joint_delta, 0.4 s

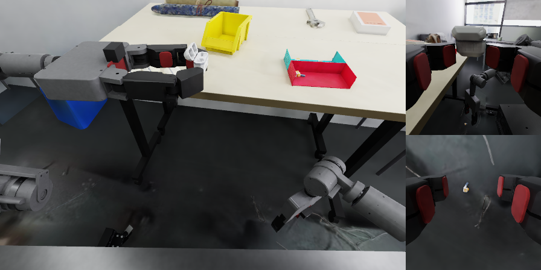R joints 123 -76 39 75 33 -89 12, 452 -367 116, 0 -1 -100, -49 87 -1, 106. L joints -135 -81 99 -100 -99 82 34, 494 9 841, -6 -100 -1, -100 6 0, 36. Torso joints 98. Base. Camera 138 0 1041, 67 2 -74, 2 -100 -1

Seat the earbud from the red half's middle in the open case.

R548467499365519562470500 L500500500500500500500490 B500500500
